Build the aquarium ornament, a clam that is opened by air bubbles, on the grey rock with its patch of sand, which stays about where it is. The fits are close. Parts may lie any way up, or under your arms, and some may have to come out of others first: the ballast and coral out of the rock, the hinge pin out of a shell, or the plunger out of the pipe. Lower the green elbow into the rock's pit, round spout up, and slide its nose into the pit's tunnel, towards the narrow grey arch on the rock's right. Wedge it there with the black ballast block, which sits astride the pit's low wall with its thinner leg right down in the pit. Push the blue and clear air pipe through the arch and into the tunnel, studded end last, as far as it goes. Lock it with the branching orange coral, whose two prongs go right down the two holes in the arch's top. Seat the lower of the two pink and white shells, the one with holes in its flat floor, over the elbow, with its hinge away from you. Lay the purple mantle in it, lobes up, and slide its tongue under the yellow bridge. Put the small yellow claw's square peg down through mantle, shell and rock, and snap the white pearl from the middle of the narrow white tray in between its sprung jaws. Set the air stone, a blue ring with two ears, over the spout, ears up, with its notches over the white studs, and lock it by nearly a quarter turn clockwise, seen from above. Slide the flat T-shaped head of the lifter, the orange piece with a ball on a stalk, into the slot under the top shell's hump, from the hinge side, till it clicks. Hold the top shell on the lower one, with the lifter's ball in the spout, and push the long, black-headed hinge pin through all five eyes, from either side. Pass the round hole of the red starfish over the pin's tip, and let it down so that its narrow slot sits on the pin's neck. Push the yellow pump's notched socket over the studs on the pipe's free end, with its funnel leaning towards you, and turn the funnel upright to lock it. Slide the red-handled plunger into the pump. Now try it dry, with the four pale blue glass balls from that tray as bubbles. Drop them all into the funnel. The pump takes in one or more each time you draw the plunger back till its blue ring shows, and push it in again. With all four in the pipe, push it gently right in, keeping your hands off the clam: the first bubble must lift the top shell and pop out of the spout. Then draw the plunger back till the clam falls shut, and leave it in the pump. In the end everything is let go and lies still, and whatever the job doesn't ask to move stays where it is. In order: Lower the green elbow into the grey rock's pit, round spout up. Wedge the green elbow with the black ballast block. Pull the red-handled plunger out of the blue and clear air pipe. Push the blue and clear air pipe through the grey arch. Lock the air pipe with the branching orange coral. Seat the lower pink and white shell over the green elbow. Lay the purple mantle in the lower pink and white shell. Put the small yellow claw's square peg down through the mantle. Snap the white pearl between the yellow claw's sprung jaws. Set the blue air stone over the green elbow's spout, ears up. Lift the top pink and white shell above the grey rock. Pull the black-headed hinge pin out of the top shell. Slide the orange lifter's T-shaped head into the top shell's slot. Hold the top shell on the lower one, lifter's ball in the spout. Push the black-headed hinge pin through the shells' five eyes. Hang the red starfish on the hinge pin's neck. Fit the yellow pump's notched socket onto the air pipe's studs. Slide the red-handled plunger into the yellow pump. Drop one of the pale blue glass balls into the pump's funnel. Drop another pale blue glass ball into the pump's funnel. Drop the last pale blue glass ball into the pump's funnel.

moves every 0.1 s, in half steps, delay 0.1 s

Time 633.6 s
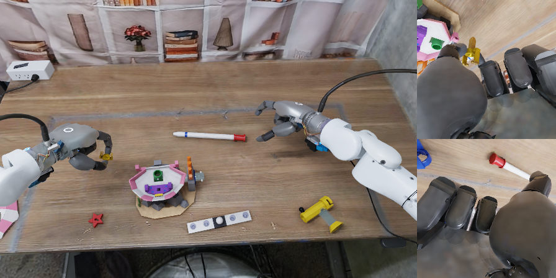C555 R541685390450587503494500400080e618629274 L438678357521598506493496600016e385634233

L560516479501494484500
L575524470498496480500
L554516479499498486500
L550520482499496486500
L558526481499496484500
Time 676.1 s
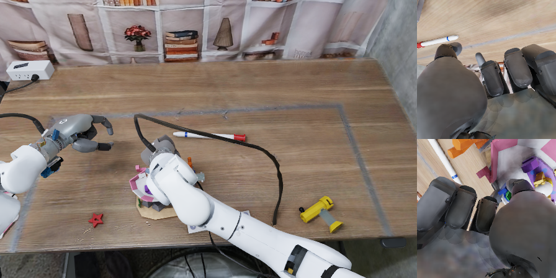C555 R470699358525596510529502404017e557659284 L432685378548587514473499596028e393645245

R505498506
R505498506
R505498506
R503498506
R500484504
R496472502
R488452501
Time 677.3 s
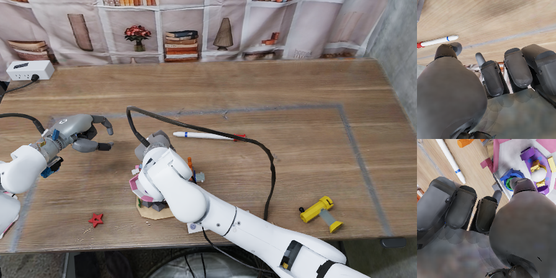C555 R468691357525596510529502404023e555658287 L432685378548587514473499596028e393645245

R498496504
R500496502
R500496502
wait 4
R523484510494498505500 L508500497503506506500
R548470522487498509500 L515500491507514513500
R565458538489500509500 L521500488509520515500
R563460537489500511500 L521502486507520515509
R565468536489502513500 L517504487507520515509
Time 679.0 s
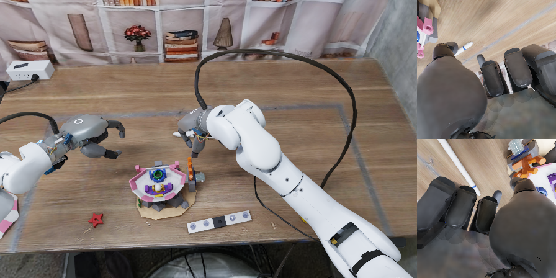C555 R492680368505599491530490405023e578652291 L439685373532594514502485599040e390640248

R573490534494512520500 L519502488507520515505
R574496530492514519500e566480484 L519502488507520513500
R576500533494516520500e566478480 L519502488507520515505
R577502535496516520500 L517504487509520517505
R566506528496514520500 L519500488509520513500
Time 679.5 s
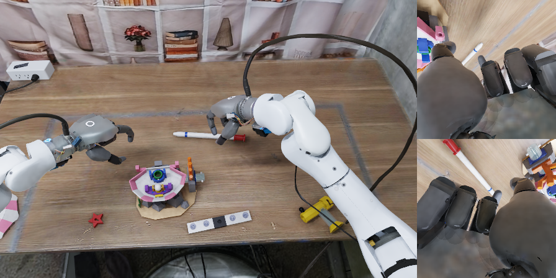C555 R509677376486598487523490403023e592649287 L443686370521597515522480596046e388638251

R572512530498518518500 L523500486507522513505
R572514528500520520500 L523502488509522517505
R564516524500518518500 L519502490507518515500
R564520524502518518500e526502458 L523498486507520513505
R568522526504518520500e524502456 L523500486509524515505
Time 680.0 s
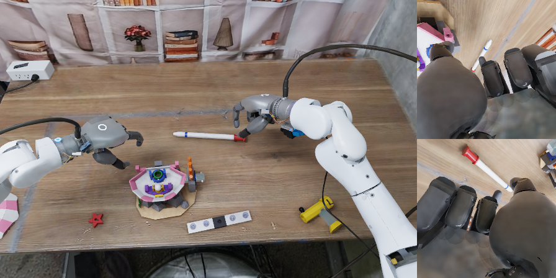C555 R525679384465593492510495401023e598650276 L448686367510598520543478588053e387635254

R563526519503516516500 L521498488509520513500
R561530517503518516500 L521498488509520513505
R562532521504520518500 L523500486509522517505
R557536519503518516500 L523500486507520515500
R532524507499510508500 L525498484509522515505
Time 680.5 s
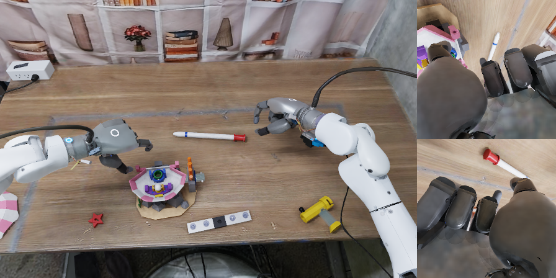C555 R538683390452588502496500400023e601651269 L452687364502597525559478578059e387634258

R510510499 L528500482510528519505
L534500481512530521507
L534498481512530521505
R498504498 L536498479510532521500
L536498479510532521500
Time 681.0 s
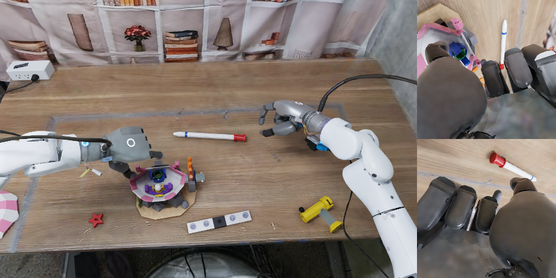C555 R541685390450587503494500400023e601652267 L458688360491593535579485560067e387632262

L534498483510528519500
L532498483509524515500
L525498486507520511500
L517498491505512506500
L513500493503510506500
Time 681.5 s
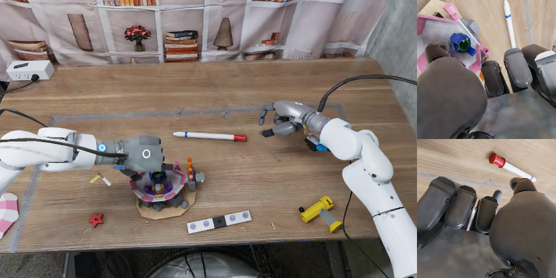C555 R541685390450587503494500400023e601652267 L464688356486588545591493541067e389631268

L515500489503514508500
L519500488505516508500
L519500490505514508500
L515500491503512508500
L510500495502506504500e497490508
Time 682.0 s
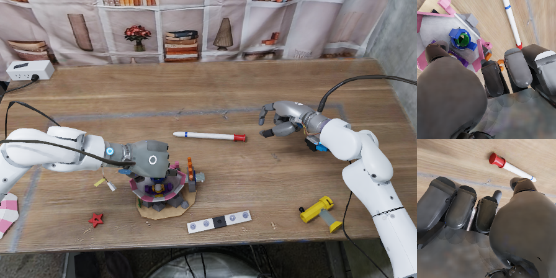C555 R541686390450587503494500400023e601652267 L466688355485585550595499532067e389631270

L504500498e494490501
hold
hold
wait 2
L499512506500510500500
L495524514498516502500
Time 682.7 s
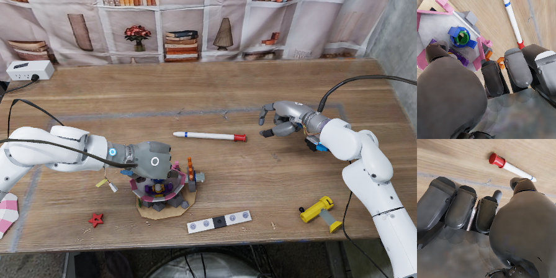C555 R541686390450587503494500400023e601652267 L467688355485585551596500529067e389630271

L493524511496512502500
L495520512498508500500
L495518510498506500500e499486514
L497518508e499484514
L493512507500502502500
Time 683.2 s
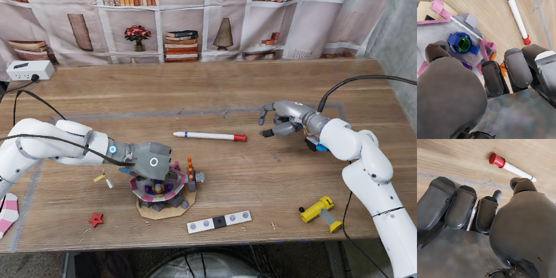C555 R541686390450587503494500400023e601652267 L467693357490585551598500519067e391629276

L494512505
L495514508
L495516510
L497512506
L498506504498498500467
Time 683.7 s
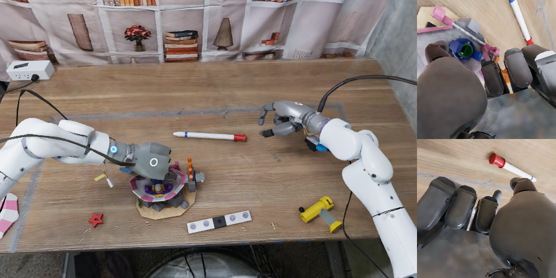C555 R541686390450587503494500400023e601652267 L466696359489585551598501519067e391628277

L500502502498500500467
L498500502500500500489
L498502500500500500494
L498502500500498500494
L498502500500500500494
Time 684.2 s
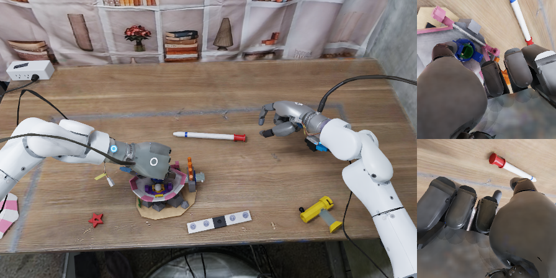C555 R541686390450587503494500400023e601652267 L466696359490586551598501519043e392628277

L498502500500500500504
L498500500
L498500500
L498502500
L500500500502512498500
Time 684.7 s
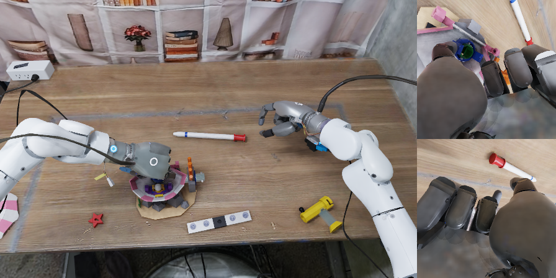C555 R541686390450587503494500400023e601652267 L466696359490586551598501519043e391628277

L500498498504524494500
L500498498503516494500
hold
hold
hold
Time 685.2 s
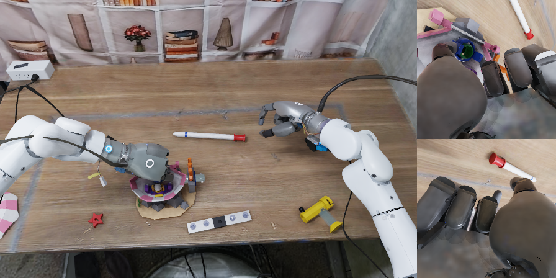C555 R541686390450587503494500400023e601652267 L465696359497585553600498509043e391626278

hold
L502498498500500500521
L502498498500500500521
L500498500500500500512
hold
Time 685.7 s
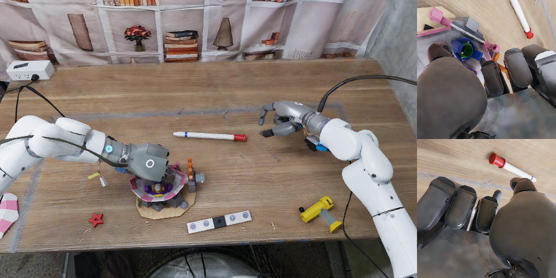C555 R541686390450587503494500400023e601652267 L466696359498585553600498509058e391626278

hold
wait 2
L501488494
L501478486
L502464478
L502458474
